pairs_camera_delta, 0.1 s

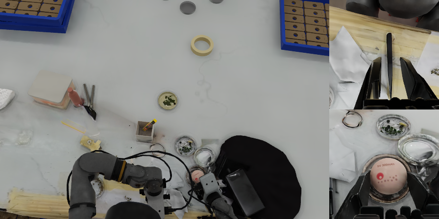R 124 250 993, -35 -42 84, 91 -38 19, 50. L -30 325 929, 3 72 70, -100 9 -5, 26. Camera 1030, 2 -42 -91

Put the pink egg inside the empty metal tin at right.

R: position x=-1 y=+4 z=+3 rotation rx=-0.3 ry=-0.9 rz=-0.3 grip=-6 | L: position x=+0 y=+0 z=+0 grip=+1
